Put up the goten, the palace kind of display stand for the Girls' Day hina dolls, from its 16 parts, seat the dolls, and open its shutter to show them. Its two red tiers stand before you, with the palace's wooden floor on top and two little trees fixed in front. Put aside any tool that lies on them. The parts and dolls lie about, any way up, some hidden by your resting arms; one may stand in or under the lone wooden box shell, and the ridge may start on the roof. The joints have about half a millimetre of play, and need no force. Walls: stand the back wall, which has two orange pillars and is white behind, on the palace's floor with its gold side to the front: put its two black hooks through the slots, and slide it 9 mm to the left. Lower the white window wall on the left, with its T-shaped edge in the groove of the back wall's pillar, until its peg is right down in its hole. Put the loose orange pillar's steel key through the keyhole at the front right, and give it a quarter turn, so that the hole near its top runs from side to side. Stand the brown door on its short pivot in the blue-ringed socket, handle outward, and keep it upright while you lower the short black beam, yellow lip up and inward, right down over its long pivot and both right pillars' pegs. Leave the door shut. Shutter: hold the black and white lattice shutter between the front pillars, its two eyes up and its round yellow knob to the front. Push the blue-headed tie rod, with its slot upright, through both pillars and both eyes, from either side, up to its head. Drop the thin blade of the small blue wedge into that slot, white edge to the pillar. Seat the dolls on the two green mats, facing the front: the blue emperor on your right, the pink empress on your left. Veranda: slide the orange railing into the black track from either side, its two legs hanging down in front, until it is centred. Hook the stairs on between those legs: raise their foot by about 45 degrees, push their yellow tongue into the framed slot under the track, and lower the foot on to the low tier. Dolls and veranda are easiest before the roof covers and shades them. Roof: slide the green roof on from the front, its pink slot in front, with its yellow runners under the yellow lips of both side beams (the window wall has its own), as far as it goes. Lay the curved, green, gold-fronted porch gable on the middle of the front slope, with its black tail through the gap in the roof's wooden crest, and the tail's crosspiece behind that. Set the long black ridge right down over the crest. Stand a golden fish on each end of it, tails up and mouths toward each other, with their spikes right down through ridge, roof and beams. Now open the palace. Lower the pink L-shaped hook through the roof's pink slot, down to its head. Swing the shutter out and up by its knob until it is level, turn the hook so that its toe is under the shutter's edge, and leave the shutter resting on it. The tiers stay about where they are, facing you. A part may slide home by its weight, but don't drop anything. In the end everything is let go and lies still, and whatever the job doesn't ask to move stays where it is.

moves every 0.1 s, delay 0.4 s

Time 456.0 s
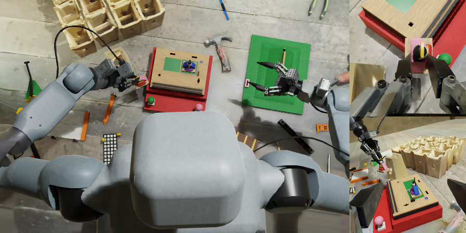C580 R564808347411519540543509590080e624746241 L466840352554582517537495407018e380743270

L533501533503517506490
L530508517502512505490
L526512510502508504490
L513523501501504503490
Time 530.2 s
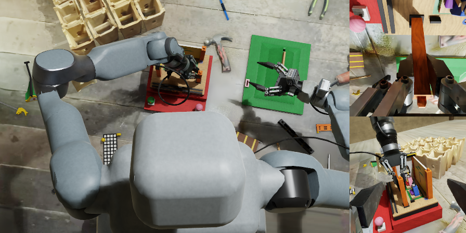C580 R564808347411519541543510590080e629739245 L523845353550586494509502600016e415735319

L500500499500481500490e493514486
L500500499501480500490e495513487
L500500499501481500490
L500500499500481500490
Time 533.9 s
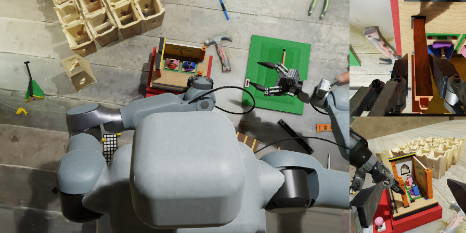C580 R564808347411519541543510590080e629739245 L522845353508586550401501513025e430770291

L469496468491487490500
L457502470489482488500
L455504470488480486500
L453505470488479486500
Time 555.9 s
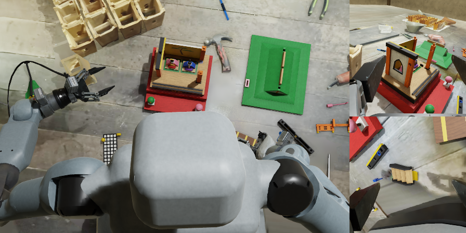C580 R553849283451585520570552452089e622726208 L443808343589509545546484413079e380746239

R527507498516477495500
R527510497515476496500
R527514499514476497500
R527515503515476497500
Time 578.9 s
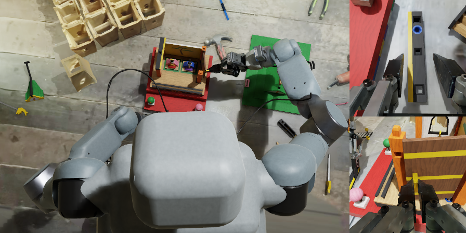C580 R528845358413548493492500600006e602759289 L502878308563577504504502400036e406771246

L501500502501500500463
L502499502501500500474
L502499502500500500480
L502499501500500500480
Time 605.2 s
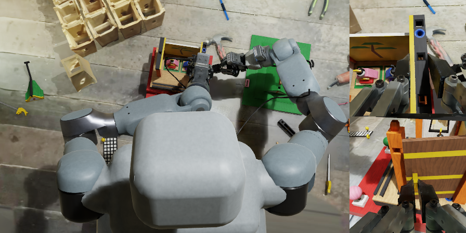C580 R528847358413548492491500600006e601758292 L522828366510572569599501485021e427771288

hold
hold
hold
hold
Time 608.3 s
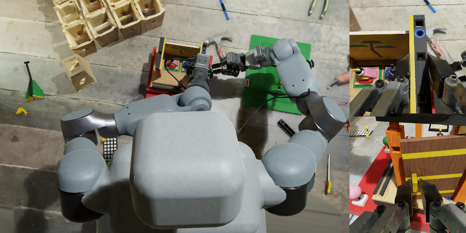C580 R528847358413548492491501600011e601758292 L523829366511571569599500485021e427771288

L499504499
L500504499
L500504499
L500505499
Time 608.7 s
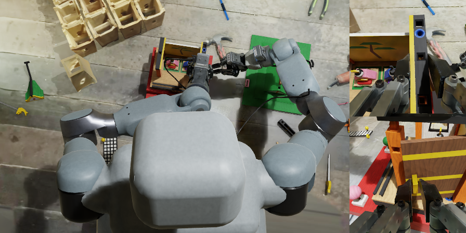C580 R528847358413548492491501600011e601758292 L522829367511571570599500485021e427771288

L501505499
L500505498
L500505498
L501503499
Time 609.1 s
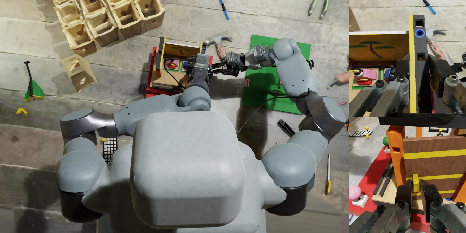C580 R528847358413548492491501600011e601758292 L522830367511571570599500485021e427771288

L500502499
L500502498
L500502498
L500502498
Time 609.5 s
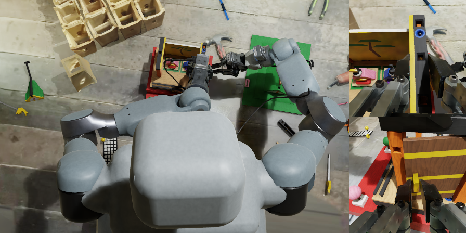C580 R528847358413548492491501600011e601758291 L522831367511571570599500485021e427771287

L500502498
L500502498
L500502498
L500502498
L500500500
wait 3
R497500500500505500500
R495500499500510500500
R496500496499510500500
R494499496499510500500
R493499498500512501500
R494500496500511501500
R495500497500511500500
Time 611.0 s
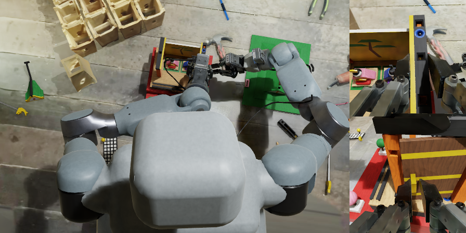C580 R526847358413549501502501600011e605758286 L522831367511571570599500485021e427771288

R494499499500512500500
R494499497500510500500
R496499497500504500500
R500500500
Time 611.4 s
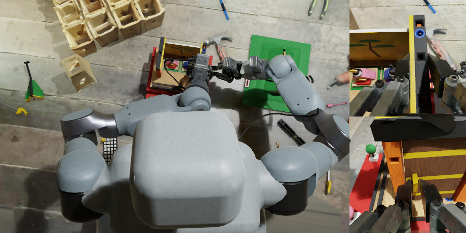C580 R524847359414548516518501598011e609759277 L522831367511571570599500485021e427771288

R500500500500500500500
hold
hold
hold
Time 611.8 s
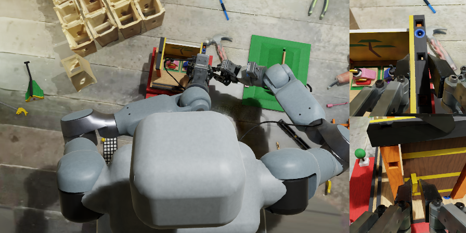C580 R523847359416548523526500596011e611759272 L522831367511571570599500485021e427771288

hold
R500500500500500500505 L500500500500500500514
R500500500500500500505 L500500500500500500509
L500500500500500500507
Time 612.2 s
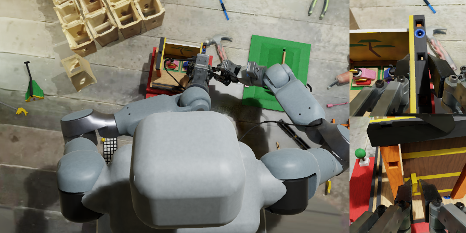C580 R523847359416549523527500596011e611759272 L522831367511571570599500485021e427771288

hold
hold
hold
R508495497
R516490495
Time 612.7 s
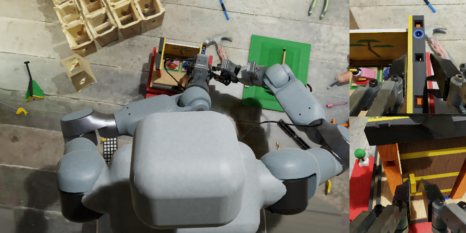C580 R523847359416549524527500596015e612758272 L522831367511571569599500485029e427771288

R528484493500501501540 L496492495500500500540
R533480492499502502540 L493484489499501501540
R539472490499504506540 L489480484498503501534
R541464489499505509535 L488479483497503501516
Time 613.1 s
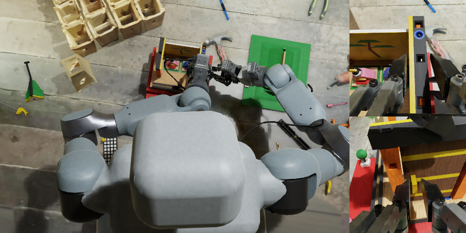C580 R526845358416548523527501596015e614756270 L522831367511571570599500485029e426771287

R545462487499506510524 L479492480495505502506
R544458487500507512513 L475503478493507502500e470493487
R541462487501507511500 L463513474490507504500e464489486
R538467487501506508500 L462514471489506505500
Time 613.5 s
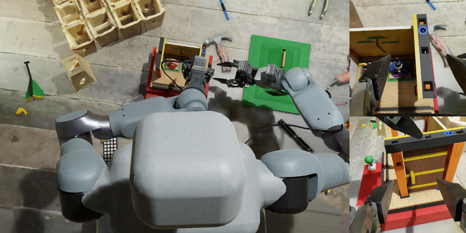C580 R539833354413541527531505595067e622749263 L518825361511574567598502482072e420769286

R531473490501505506500e509485479 L455516468487506505500
R526477492502504505500e506490481 L453519464485506505500
R518482495502503504500 L449520465484504505500e461470498
R515488496501502502500 L451520464483502504500e465468501
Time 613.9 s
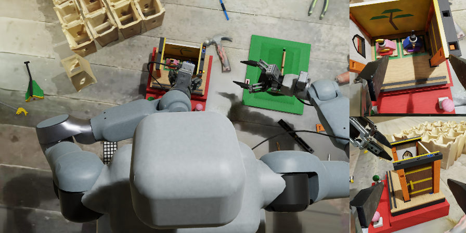C580 R557815349410525537540510591080e630739254 L502831348512584553595504470073e405763281

R508494498 L448519467484500505500
R504499498 L449520464484498504500
Re497506494 L450521464483496502500
R502500501e496507494 L448522464483494502500e475470496
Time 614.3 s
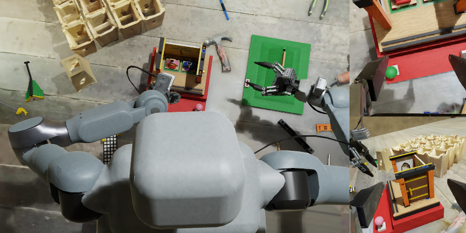C580 R563808347411519540543510590080e632735249 L484839335509594533594503465073e393755278

R502500501 L446522466483491502500e477468498
R502501501 L445523466484490502500
R502501500 L445523465484488501500
R502501500 L445524462484486500500
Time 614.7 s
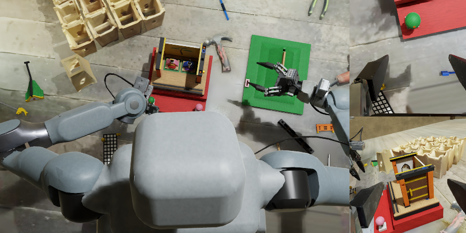C580 R563808347411519540543510590080e632735248 L465847319506599509595497470073e382745275

R502501500e496506496 L449522466487486499500e485477489
R502501500e496507495 L453521469488485498500e488478492
R502500501 L467525476492489499500
R502501501 L478530482495493501500
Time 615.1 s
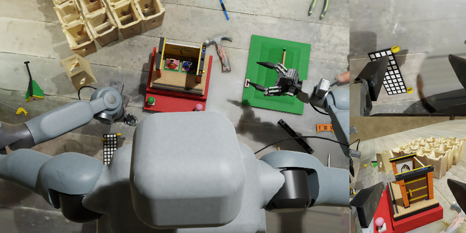C580 R563808347411519541543510590080e631736247 L444856304506599486599492487073e375735271

L490525485497496500500
L492519489498497500500
R502501500 L495510495e501499508
R502501500e497504497 L499504498e501497509
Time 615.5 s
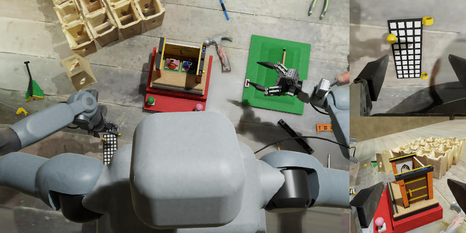C580 R564808347411519541543510590080e630738246 L431866294512596476599489503073e372730268

Re497504497
hold
hold
hold
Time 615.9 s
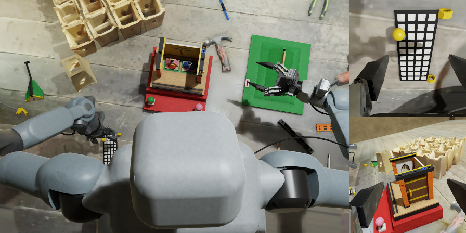C580 R564808347411519540543510590080e630738246 L429870291512596474599489506073e372732269

hold
L500503499
L500506498
L500508497500501501500
L500506497e503499510
L500505498e503498512
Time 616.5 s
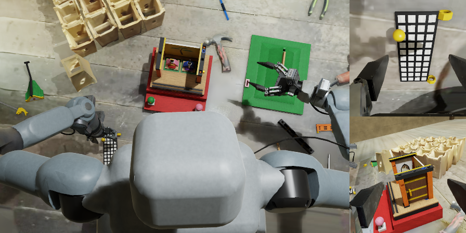C580 R564808347411519541543510590080e630739245 L430871291513596474599489506073e373732270

L499506499
L500507498500501501500
L500505498
L499505497
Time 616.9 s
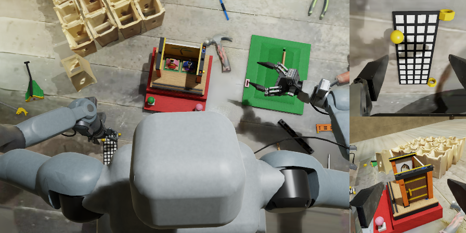C580 R564808347411519541543510590080e630739245 L430873290512596474599489505073e374732272

L499507497e503499511
L500507497e503498513
L499506498
L499507499
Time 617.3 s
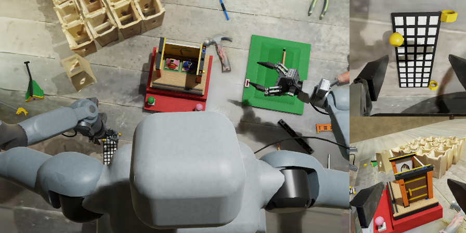C580 R564808347411519541543510590080e630739245 L430875290511596474599490505073e375733275

L500506498
L500507497
L500507497e504501509
L500507497e504500511
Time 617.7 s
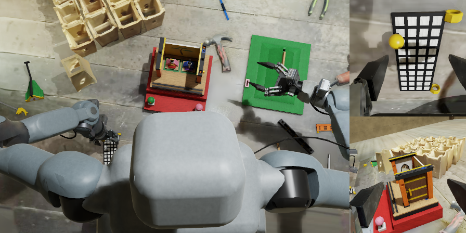C580 R564808347411519541543510590080e630739245 L431878289511596474599490505073e376733277

L498503499500500500460
L498501500500500500460
L499500500500500500460
L499500500500500501460
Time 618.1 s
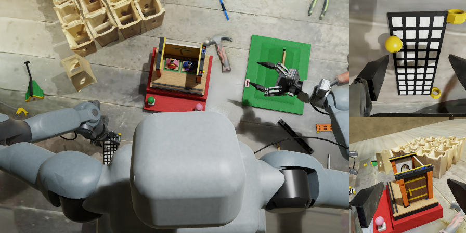C580 R564808347411519541543510590080e630739245 L431880288511596474599490505073e377734279

L499500500500500501460
L499500500500500500460
hold
hold
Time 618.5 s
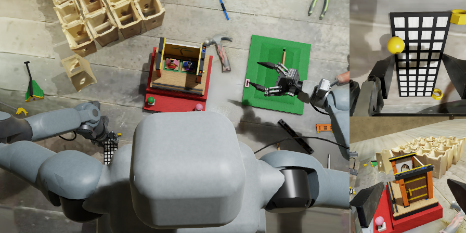C580 R564808347411519541543510590080e630739245 L431881288511596474599490505058e377734280

hold
hold
hold
hold
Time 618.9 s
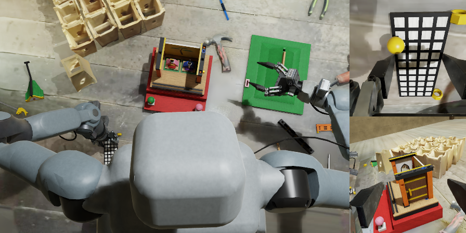C580 R564808347411519541543510590080e630739245 L431881288511596474599490505058e377734280

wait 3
R504504492499502499460
R508509483498504498460
R511514471496505497461
R513516464495506496480
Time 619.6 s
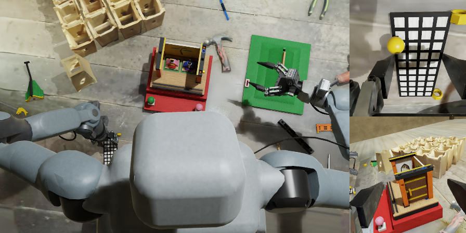C580 R564808347411519541543510590080e630738244 L431881288511596474599490505058e377734280

R517520455494508495491e505475467
R519522449493510495500e501475463
R522525444492511495500
R523525443492511494500
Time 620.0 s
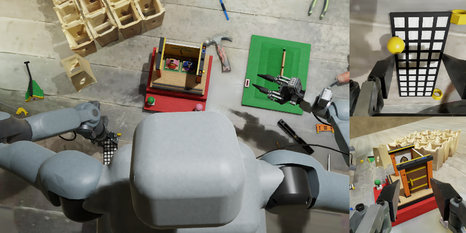C580 R569814337415526546550512586033e632731237 L431881288511596474599490505058e377734280

R523526442492511494500e492481461
R522526442492511494500e484489454
R525526444492512494500
R525525445492512493500
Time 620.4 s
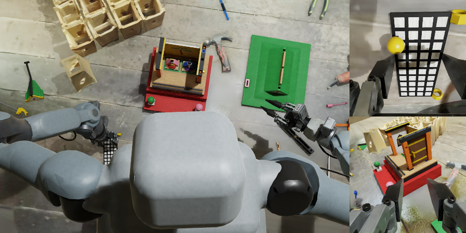C580 R579824316426538555564515575031e632721224 L431881288511596474599490505058e377734280

R525526444492512493500e476494459
R524526442492511494500e470499456
R527526445493512494500
R528527446493512493500
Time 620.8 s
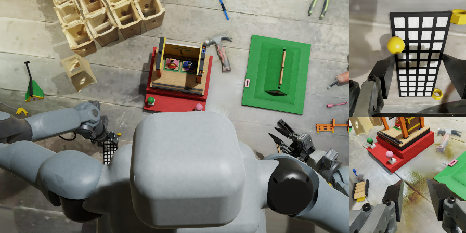C580 R588835293439551561576516563031e627716209 L431881288511596474599490505058e377734280

R527527443492512493500
R525527441492512494500e469504471
R525527441492512494500e466508471
R527528443492513493500
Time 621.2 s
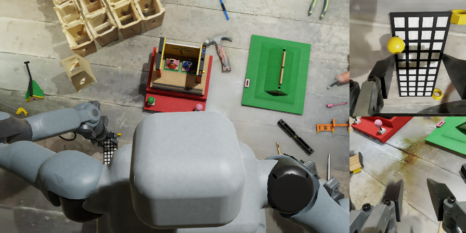C580 R600847268456564563588514546031e616714194 L431881288511596474599490505058e377734280

R527525451493511493500
R522523453493510494500
R515526470495508496500e477519491
R508530483497506497500e478527495
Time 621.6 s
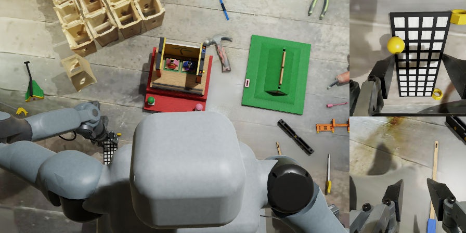C580 R608856247471573562594511532031e607716186 L431881288511596474599490505058e377734280

R507525498499505497500
R506520499499503498500
R501511499
R499505500e494506499
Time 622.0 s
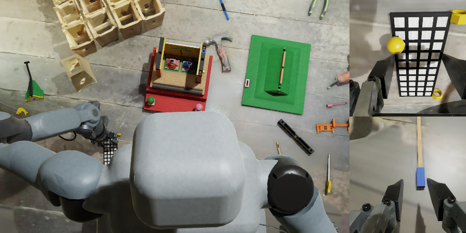C580 R614867233482579558598507520031e600720183 L431881288511596474599490505058e377734280

R498501501e495502498
R500500503
R500500503
R500500503
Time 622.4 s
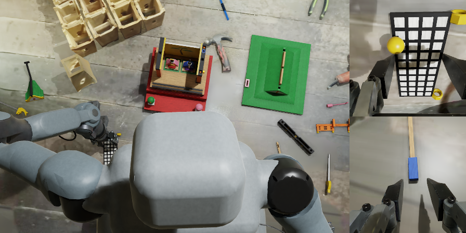C580 R616872232484580558598506518031e597726184 L431881288511596474599490505058e377734280

R500500503
R500500503
R500500502
hold
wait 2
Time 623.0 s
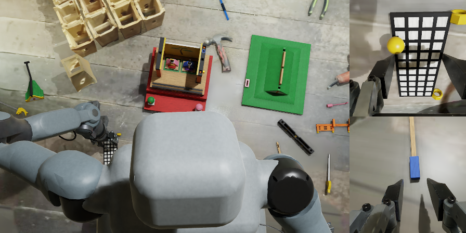C580 R616872233485580558598506518031e597727183 L431881288511596474599490505058e377734280

R499502503499500499500
R499504505498500498500
R497504506498499499500
R497502502
R498503502498500499500
R498504504497500499500e495501497
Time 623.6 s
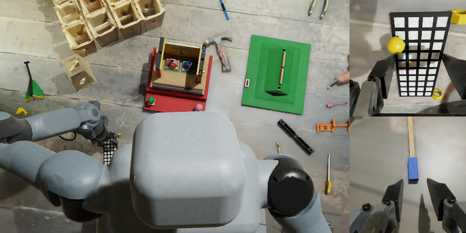C580 R616873234486581557598504518031e597727183 L431881288511596474599490505058e377734280

R496504505497499499500e495501498
R498502504
R498503505
R499505504
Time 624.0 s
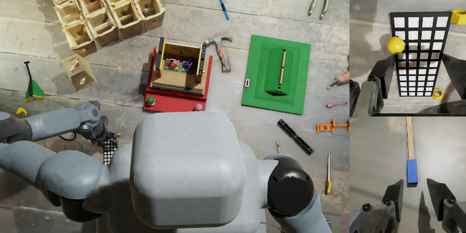C580 R615874235487583554598504518031e597727183 L431881288511596474599490505058e377734280

R499505502
R498506501
R498507501
R498506501
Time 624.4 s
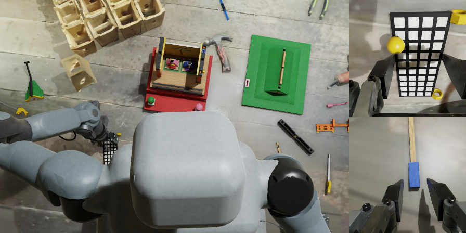C580 R615875238487584554598503518031e596728183 L431881288511596474599490505058e377734280

R498506500
R497507501
R497506501
R498503500500500500469
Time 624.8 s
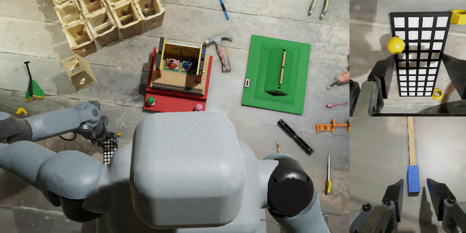C580 R615877239487583554598503518031e596730184 L431881288511596474599490505058e377734280

R499502498500500500469
R499501498500500500480
R499501498499500500487
R499501498499500500487
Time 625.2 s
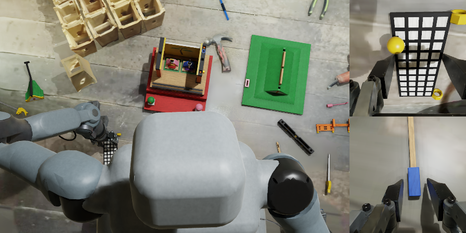C580 R615879240487584553598503518020e595731185 L431881288511596474599490505058e377734280

R499501498499500500487
R499501498
R499501498
R499501498
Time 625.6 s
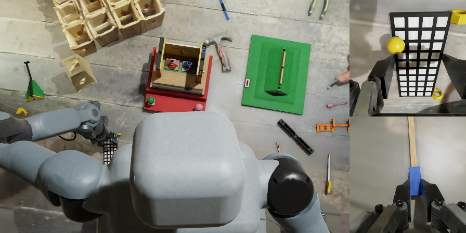C580 R615879240488584554598503518014e595731185 L431881288511596474599490505058e377733280

R499501498
R499501498
R499501498
R499501498
R499501498
R498491502500498500490 L498491503
R497482505 L497481505
R497472513500495500490 L497470511
R494466519500493501490 L499463514
R491465535501488501490 L501463524501499497490
R486468545501485501490 L503465532502498496490
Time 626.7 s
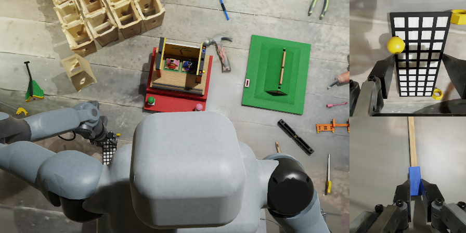C580 R614875241486584553598503520014e598727184 L429876289510596474599491505058e375730279

R485469556502482500490 L516474533503495493490e496484505
R483469557502481501490 L530481528504493490490e499491507
R483470558502481501490 L542484526504492488490
R484471557502481501490 L548483528504490487490
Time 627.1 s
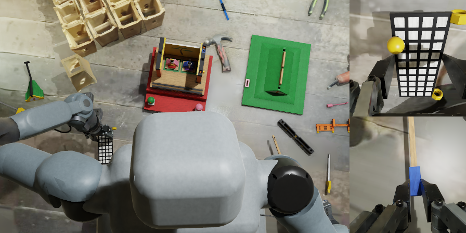C580 R612864252479584551594504533014e604719185 L428864296513596474599488507058e372724278

R483473558502481501490 L552480534505489486490
R484475560502481500490 L553479534506489485490
R484477562502480500490 L553479534506488485490
R484479561502480501490 L552478533505487485490
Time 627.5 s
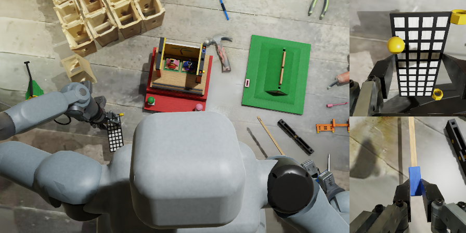C580 R606852275465582545582504557014e616715195 L443856307531593482594472518058e371721279

R484482562502480501490 L552477534506487485490
R486485560501480500490 L551476534507487485490
R488488557501481500490 L550477532506486485490
R489491553501483500490 L548477532506485485490
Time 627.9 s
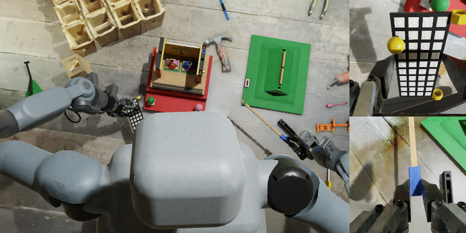C580 R599843299453581536563503577014e628716212 L464848321552585497582451531058e372723280

R490494547501485500490 L544480529507485486490e508523494
R491494546501486500490 L540482527507485486490e509526491
R490495542501488500490 L536485523507483486490
R489497538502490500490 L532488522507482487490
